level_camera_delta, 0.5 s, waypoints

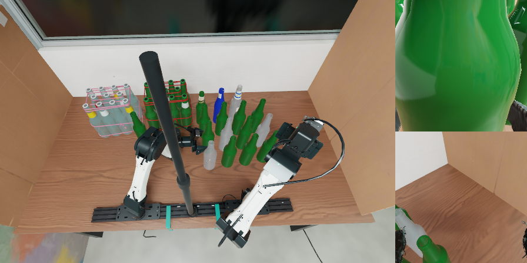R 371 603 384, 61 38 70, 75 0 -66, 91. L 45 906 536, 100 1 6, 6 -2 -100, 87. Camera 1008, -1 84 55, 100 1 0

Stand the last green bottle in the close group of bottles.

R500500500500500500499 L481469503505498498501
